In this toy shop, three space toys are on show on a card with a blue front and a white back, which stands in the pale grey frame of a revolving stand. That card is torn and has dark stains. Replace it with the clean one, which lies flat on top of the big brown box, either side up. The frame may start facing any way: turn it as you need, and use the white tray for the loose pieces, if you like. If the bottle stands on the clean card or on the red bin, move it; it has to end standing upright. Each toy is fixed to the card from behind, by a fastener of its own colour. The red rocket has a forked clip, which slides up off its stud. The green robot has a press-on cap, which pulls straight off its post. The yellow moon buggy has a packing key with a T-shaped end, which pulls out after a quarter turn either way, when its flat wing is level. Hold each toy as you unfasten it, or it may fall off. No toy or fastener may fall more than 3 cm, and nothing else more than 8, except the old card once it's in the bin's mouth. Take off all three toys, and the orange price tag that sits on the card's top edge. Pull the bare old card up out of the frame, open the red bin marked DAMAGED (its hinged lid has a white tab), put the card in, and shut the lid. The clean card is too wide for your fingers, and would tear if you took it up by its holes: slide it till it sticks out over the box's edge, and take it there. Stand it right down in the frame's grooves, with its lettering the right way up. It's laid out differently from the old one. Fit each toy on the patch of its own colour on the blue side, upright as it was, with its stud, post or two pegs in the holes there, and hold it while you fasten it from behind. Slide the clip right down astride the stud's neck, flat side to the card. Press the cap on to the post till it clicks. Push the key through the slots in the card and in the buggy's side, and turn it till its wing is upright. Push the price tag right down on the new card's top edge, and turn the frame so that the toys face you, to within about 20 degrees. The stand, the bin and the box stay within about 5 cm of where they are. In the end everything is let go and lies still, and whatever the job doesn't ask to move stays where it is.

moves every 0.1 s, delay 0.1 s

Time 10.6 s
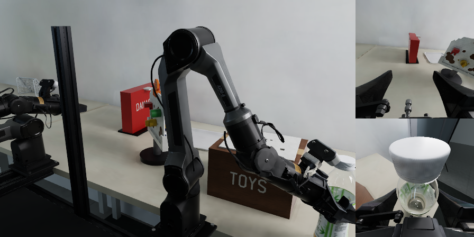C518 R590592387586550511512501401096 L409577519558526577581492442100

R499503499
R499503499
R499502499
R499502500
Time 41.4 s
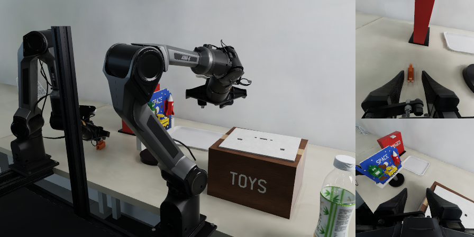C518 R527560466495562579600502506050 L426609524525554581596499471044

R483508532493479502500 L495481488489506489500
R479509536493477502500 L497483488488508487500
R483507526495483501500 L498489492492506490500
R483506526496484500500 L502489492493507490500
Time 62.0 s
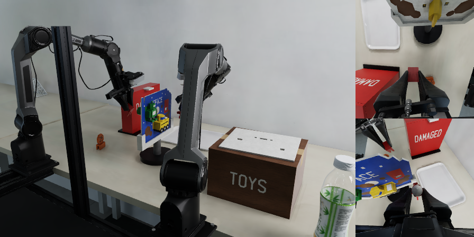C518 R507580520453574548574505567027 L452584533524597504454515412023

R517509529501511498490 L476511517507495507490
R517509529502510498490 L476511517507496508490
R518509533503510498490 L472512518507495509490
R521511539503512498490 L465515520508495511490
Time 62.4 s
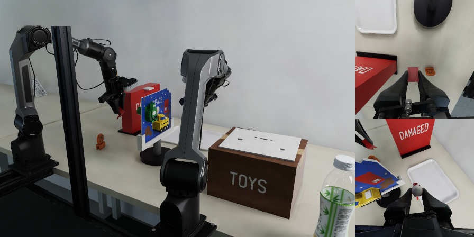C518 R513584529460576551582504558027 L442588537513599510456515411023

R516508530503509499490 L474511517506496508490
R515509530503509499490 L474511517506496508490
R516510534504509498490 L472511518506496509490
R519511539505511498490 L466515520506495511490
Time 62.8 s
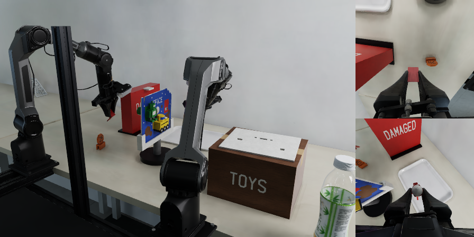C518 R519589537466576555586503550027 L431592541501599515459514410023

R514508531505509498490 L475511516505496508490
R511510530505509499490 L474512516505497508490
R510512534505509499490 L471515517504497510490
R512515539506511499490 L464518520504496512490
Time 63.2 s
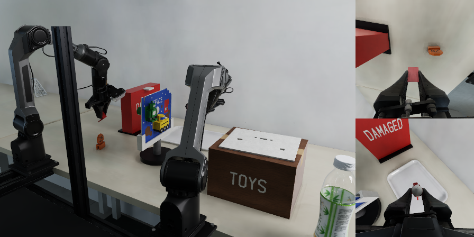C518 R523594546472575560591500542027 L421595545491598519461514409023

R509511530505508499490 L474515516503497509490
R503516522502507499490 L473515515503497509490
R497522516500506500490 L470516516503497510490
R493529516499506501490 L464518518503497513490
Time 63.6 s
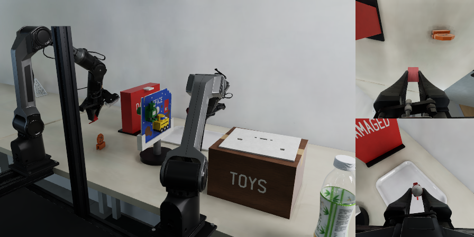C518 R525600553477575562594500535027 L411599549479595521464513408023

R494522513500504500490 L473514515502498510490
R498519511502503500490 L473514515502499510490
R501516510503502499490 L470516516502500510490
R502519510504502499490 L464518518503499512490
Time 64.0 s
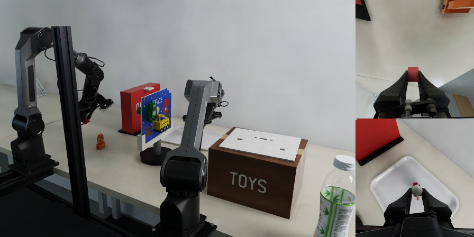C518 R522609554478577559595502533027 L400603554467592522465510407023

R502516507503502499490 L473514514502500509490
R501510506 L473514515502502511490
R500503506 L470516516502503512490
R500501506 L468518517502504513490
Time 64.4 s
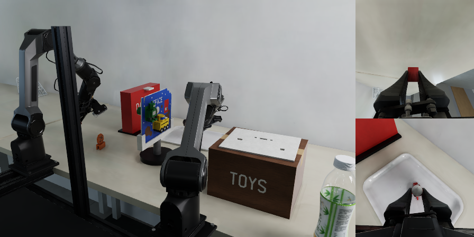C518 R523613555479577560595501532027 L390606558457587524465508407023

R500501506 L476514513501504510490
R500501505 L482514511501508511490
R500501505 L484514510500511512490
R500501503 L488514508500511510490
